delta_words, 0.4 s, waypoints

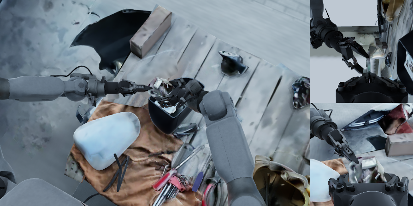R 30 1130 463, -54 71 45, 65 1 76, 88. L -18 1134 470, 100 1 -2, -1 100 0, 5. Camera 1370, 0 94 34, 100 0 0

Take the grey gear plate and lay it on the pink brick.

R right 3 up 7 near 3 open 2 L right 0 tipaway 0 close 5
